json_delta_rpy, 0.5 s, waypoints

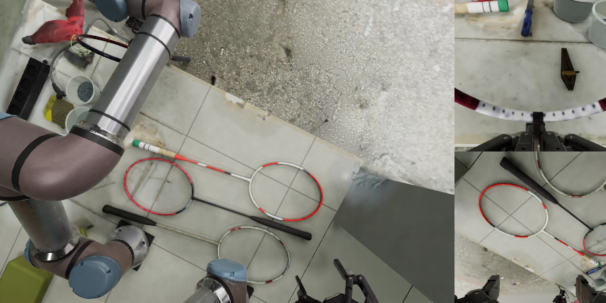R 337 -265 318, 37 53 -77, -73 67 11, 88. L 637 410 40, -50 2 -86, -1 100 3, 8. Camera 508 9 854, -5 3 -100, 45 -89 -5

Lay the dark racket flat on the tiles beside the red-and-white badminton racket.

{"right": {"position": {"x": -0.2, "y": 0.1, "z": 0.1}}, "left": {"position": {"x": -16.0, "y": -15.9, "z": 123.2}, "rotation": {"roll": -2.6, "pitch": -5.5, "yaw": -3.4}, "grip": 0.00}}
